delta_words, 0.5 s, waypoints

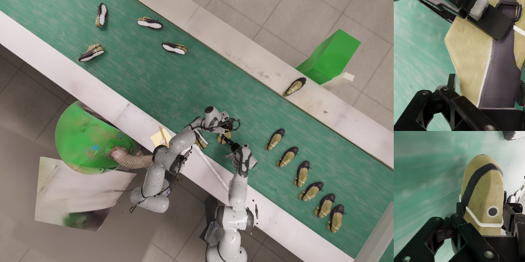R 226 1437 39, -55 55 63, -56 -80 21, 55. L 246 1440 102, 50 78 -37, -80 58 14, 73. Camera 1511, -1 100 6, 100 1 0

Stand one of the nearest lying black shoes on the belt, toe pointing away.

R left 5 down 18 away 2 tipnear 3 ccw 1 tipright 3 close 40 L left 5 down 26 away 5 tipnear 3 cw 1 tipright 3 open 15
